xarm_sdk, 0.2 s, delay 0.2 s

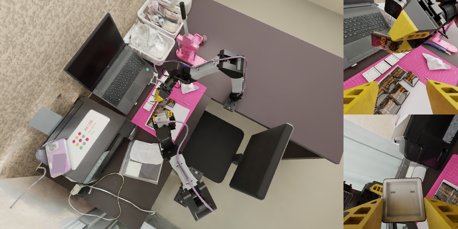R 381 -9 184, 15 98 -16, 43 -21 -88, 48. L 311 49 182, 56 -75 -35, -75 -64 18, 61. Camera 145 247 1147, 13 -22 -97, -87 -49 0
right.set_servo_cartesian([381.4, -8.6, 183.6, -100.2, -26.7, -4.2])
right.set_gripper_position(434)
left.set_servo_cartesian([310.6, 49.5, 182.1, 153.4, -66.8, -24.6])
left.set_gripper_position(547)

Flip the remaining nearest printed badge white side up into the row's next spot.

right.set_servo_cartesian([401.9, 9.4, 145.2, -116.6, -41.2, 16.8])
right.set_gripper_position(344)
left.set_servo_cartesian([293.0, 69.6, 169.3, 160.2, -49.0, -17.4])
left.set_gripper_position(538)
